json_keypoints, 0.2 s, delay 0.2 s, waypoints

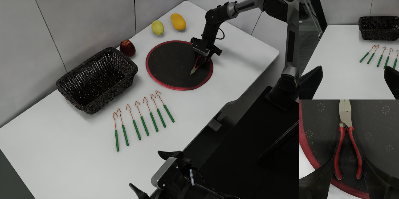R 350 -259 19, -4 17 -98, 99 17 -1, 48. L 110 323 251, 88 8 -47, 7 -100 -3, 100. Camera -14 451 839, 38 -39 -84, -71 -71 1
{"right": {"points": [355.0, -279.7, 136.8, 316.9, -264.6, 19.0, 383.5, -253.0, 18.3]}, "left": {"points": [4.4, 314.0, 306.6, 114.5, 263.7, 248.9, 105.8, 383.1, 252.5]}}

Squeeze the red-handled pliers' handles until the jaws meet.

{"right": {"points": [354.3, -279.3, 136.3, 335.2, -260.2, 18.4, 364.6, -255.5, 18.2]}, "left": {"points": [6.7, 314.3, 308.3, 116.7, 266.2, 250.7, 108.3, 381.2, 254.2]}}
